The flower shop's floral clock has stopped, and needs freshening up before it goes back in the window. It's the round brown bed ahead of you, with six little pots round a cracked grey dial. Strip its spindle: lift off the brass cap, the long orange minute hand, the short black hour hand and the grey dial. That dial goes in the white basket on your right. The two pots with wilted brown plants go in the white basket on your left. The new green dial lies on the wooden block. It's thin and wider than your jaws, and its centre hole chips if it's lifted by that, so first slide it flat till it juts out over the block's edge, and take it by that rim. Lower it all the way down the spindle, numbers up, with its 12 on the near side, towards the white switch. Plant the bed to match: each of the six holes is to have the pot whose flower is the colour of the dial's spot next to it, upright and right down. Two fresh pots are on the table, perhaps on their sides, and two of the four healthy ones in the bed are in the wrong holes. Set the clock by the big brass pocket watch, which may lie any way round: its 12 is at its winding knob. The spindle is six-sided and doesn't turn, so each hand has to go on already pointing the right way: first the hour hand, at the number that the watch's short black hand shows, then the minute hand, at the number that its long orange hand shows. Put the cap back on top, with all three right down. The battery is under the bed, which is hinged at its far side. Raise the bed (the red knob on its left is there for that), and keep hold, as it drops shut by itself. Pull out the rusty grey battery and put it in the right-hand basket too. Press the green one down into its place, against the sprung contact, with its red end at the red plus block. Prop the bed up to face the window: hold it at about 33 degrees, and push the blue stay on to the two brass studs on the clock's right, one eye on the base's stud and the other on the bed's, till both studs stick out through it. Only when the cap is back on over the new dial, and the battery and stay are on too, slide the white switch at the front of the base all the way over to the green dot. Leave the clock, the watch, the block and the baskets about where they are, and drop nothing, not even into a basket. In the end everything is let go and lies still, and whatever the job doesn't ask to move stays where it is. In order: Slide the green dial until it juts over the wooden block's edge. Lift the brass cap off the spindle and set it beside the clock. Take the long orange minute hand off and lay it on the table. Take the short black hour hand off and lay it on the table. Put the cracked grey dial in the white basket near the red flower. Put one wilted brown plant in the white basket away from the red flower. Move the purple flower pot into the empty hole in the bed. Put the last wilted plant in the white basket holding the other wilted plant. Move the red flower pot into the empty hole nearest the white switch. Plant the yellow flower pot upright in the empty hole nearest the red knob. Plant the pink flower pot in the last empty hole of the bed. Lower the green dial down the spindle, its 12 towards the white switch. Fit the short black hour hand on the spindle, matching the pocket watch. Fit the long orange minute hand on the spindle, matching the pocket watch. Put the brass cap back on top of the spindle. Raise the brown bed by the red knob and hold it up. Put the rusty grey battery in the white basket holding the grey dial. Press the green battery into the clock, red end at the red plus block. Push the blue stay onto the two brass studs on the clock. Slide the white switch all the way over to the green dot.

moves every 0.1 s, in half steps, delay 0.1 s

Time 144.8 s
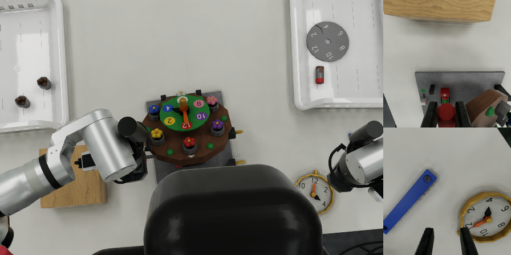C579 R593787278499600495431496428032e612695227 L467764282510600501484500599020e406696247

R549510534506572499500
R547510534506570499500e476526502
R539506533504562498500e475526506
R532506529504554498500
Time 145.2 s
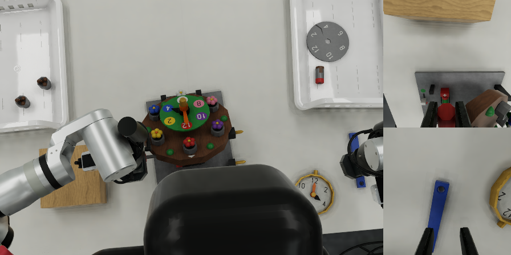C579 R604790284499600498404499473032e609699226 L467764282510600501484500599020e406696247

R516502519504528498500
R503500508502506500500
R499498506
R499498506
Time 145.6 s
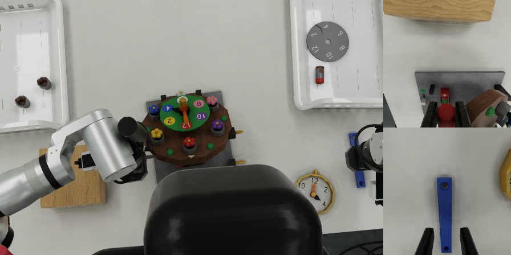C579 R607791286500600500400500490032e607701227 L467764282510600501484500599020e406696247

R500498504
R500498504
hold
hold
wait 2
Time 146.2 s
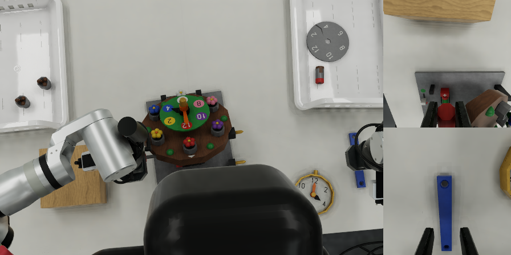C579 R607790287500600500400500490032e607701228 L467764282510600501484500599020e406696247

R506514504
R509528509
R503532506
R500530504
R498522500
